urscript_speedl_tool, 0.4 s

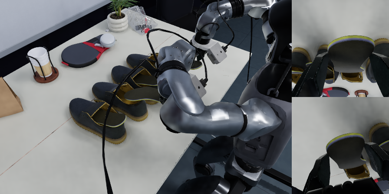R 172 501 649, -9 99 11, -69 2 -72, 55. L 71 485 467, -9 99 13, -69 3 -73, 54. Camera 662, 0 72 69, 100 0 0

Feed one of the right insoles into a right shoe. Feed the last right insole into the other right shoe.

speedl(in_tool([-0.092, 0.005, 0.077, -0.01, -0.11, 0.00]), a=5) # right
rq_move(211) # right
speedl(in_tool([-0.106, 0.013, 0.097, -0.01, -0.07, 0.01]), a=5) # left
rq_move(212) # left
